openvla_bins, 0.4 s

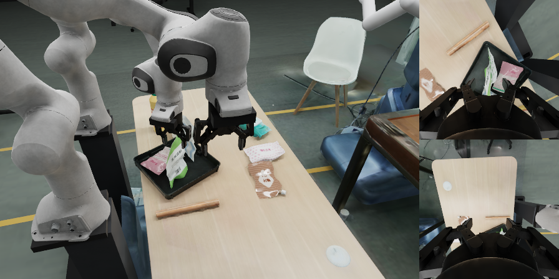R 34 25 746, 0 77 63, -97 14 -17, 85. L -133 15 1118, 0 78 63, -95 -20 25, 66. Camera 909, 0 -77 -63

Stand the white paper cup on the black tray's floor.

128 128 128 128 128 128 255 129 70 157 103 129 140 254
